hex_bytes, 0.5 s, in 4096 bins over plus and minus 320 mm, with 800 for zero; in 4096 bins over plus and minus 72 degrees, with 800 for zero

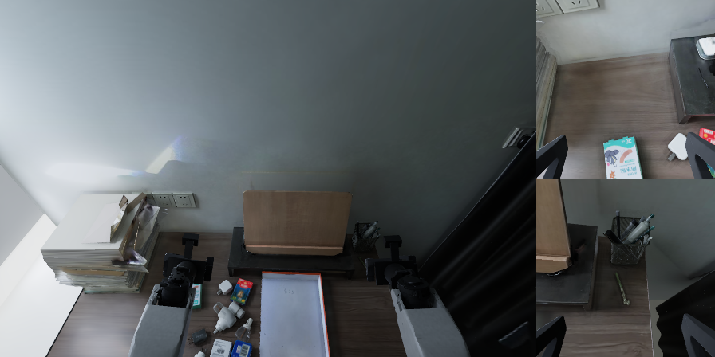R 359 740 435, 11 61 79, 99 -15 -2, 89. L -234 735 439, -8 62 78, 99 17 -3, 89. Base. Head 0 42. Camera 974, 0 67 74, 100 0 0

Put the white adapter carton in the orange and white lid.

80080080080080080001C80080080080080080002A8987CB800800800
